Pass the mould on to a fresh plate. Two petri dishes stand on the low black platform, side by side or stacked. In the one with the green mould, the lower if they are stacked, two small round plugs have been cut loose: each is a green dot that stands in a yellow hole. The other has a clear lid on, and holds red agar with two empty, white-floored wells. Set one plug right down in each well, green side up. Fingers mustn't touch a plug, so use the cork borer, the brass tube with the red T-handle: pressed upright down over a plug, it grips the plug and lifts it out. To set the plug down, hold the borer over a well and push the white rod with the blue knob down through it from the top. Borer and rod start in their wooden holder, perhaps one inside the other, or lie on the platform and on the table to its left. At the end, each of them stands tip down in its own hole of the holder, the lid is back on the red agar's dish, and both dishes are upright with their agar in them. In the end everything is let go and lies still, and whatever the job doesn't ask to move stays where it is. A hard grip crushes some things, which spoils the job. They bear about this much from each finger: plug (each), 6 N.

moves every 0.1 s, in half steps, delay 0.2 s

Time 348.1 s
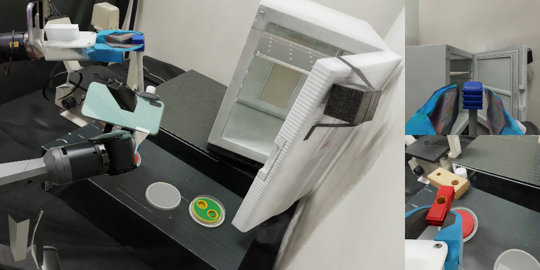C533 R487625416499552585600504499025 L488562418595471512512500401024

R504498501 L529586509499498522490
L510536503499500509490
hold
L496486499
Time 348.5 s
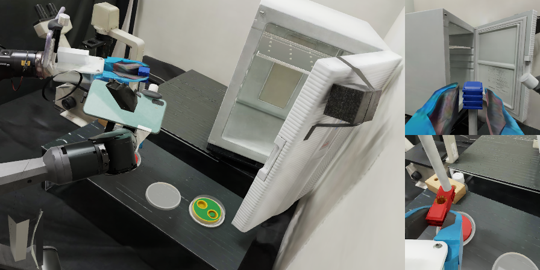C533 R488623417501551586600504497025 L494580419598486513513501401024

L495486498
L495486498
L495486498
L497488499
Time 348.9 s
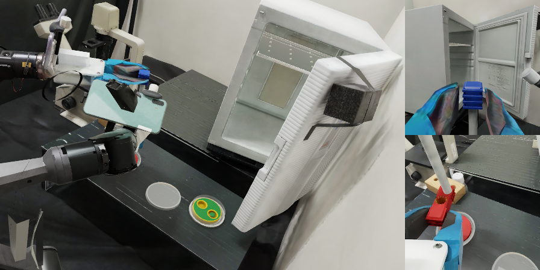C533 R488623417501551586600504497025 L494581419598486513513501401024

L497490499
L497492499
L497494499
L497496499
